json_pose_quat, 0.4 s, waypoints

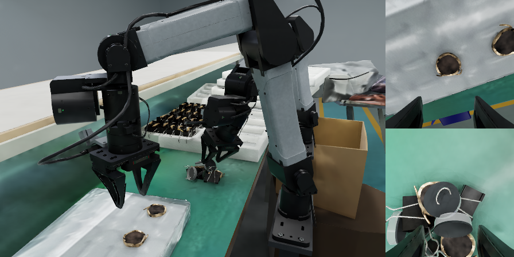R 242 68 47, 45 -10 -89, -57 -80 -19, 51. L 276 441 131, -1 0 -100, -34 -94 0, 50. Camera 1 836 411, 34 -88 -32, -93 -36 -1
{"right": {"position": [0.242, 0.068, 0.047], "rotation": [0.025, -0.920, 0.314, -0.234], "gripper": 0.051}, "left": {"position": [0.276, 0.441, 0.131], "rotation": [0.000, -0.985, 0.174, 0.008], "gripper": 0.050}}

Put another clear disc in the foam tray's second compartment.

{"right": {"position": [0.247, 0.066, 0.029], "rotation": [0.026, -0.926, 0.305, -0.221], "gripper": 0.050}, "left": {"gripper": 0.049}}
